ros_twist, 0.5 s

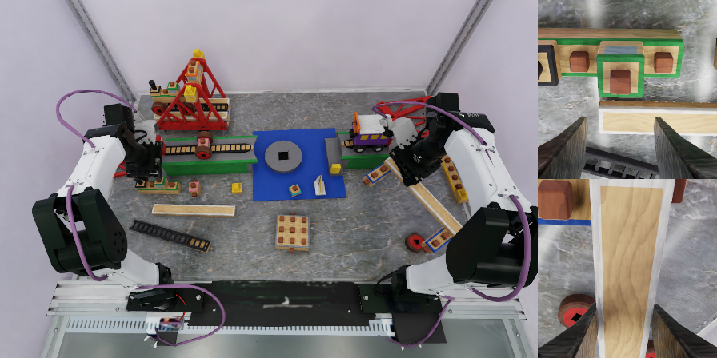R 283 -345 150, 24 10 -97, 56 -82 6, 31. L 320 371 108, 35 0 -94, -1 -100 -1, 39. Camera -110 4 850, 49 3 -87, 1 -100 -3

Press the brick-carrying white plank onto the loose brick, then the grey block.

right_twist: {linear: {x: 0.000, y: 0.119, z: 0.035}, angular: {x: 0.01, y: -0.13, z: 0.50}}
right_gripper: {position: 0.018}
left_twist: {linear: {x: 0.000, y: 0.000, z: 0.000}, angular: {x: 0.00, y: 0.00, z: 0.00}}
left_gripper: {position: 0.039}
